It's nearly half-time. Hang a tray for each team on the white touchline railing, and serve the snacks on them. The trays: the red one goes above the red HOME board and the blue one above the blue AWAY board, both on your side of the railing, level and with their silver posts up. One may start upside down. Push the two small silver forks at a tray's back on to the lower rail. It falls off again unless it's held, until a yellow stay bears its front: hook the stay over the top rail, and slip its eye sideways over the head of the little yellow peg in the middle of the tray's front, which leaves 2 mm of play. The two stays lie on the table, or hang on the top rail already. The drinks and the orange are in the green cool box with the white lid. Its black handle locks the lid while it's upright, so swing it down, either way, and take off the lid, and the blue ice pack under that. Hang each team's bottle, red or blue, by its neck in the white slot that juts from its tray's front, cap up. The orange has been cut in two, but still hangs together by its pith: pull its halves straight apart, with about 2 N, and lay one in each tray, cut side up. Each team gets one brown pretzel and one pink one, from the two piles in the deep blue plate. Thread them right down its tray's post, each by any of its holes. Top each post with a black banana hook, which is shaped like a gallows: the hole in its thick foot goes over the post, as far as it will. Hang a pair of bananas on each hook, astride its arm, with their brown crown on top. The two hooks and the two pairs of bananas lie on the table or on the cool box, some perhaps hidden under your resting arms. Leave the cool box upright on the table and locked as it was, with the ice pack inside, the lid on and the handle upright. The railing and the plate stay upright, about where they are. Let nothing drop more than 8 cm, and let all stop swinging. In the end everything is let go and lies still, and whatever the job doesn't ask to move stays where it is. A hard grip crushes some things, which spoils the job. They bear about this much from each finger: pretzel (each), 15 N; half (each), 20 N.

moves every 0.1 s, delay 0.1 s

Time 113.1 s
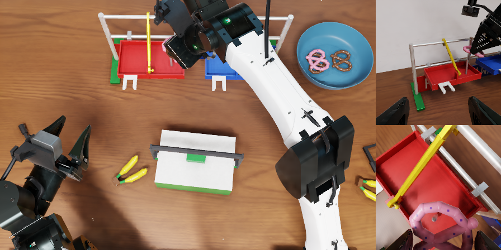C570 R493677362458583537566500575050 L447664314537503593593500463051

R488499505504500502500
R490503503502500501500
R491506502502500501500
R492508503
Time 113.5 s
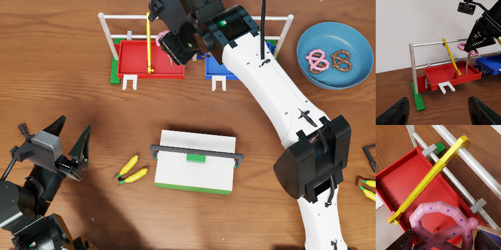C570 R489676364456580541565497576050 L447664314537503593593500463051

R492508501501501501500
R494504501
R496503499
R497500499
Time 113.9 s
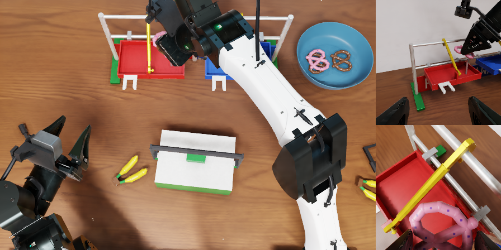C570 R487678365455579542565497576050 L447664314537503593593500463051

R498499499
R498499499
R498499499
R498498499
R499498500
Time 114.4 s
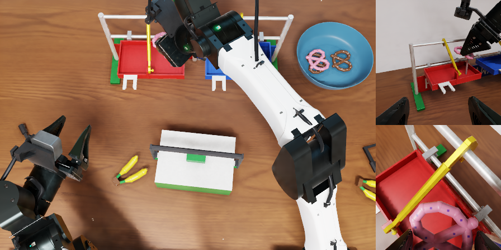C570 R487679365455579542565497576050 L447664314537503593593500463051

R499498500
R500498500
hold
hold
